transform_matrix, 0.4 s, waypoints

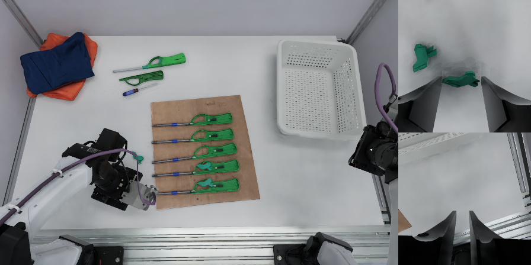R 226 -400 185, 45 -20 -87, -40 -92 0, 20. L 192 243 31, -12 -20 -97, -91 41 3, 51. Camera 10 10 870, 39 -2 -92, -1 -100 1
right matrix: 0.800 -0.396 0.450 0.226 -0.343 -0.918 -0.198 -0.400 0.492 0.004 -0.871 0.185; gripper: 0.020
left matrix: -0.388 -0.914 -0.120 0.192 -0.892 0.405 -0.199 0.243 0.230 0.030 -0.973 0.031; gripper: 0.051

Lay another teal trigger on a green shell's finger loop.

right matrix: 0.801 -0.396 0.450 0.226 -0.342 -0.918 -0.199 -0.400 0.492 0.005 -0.871 0.184; gripper: 0.018
left matrix: 0.014 -0.999 -0.043 0.230 -0.992 -0.009 -0.128 0.168 0.128 0.045 -0.991 0.066; gripper: 0.038
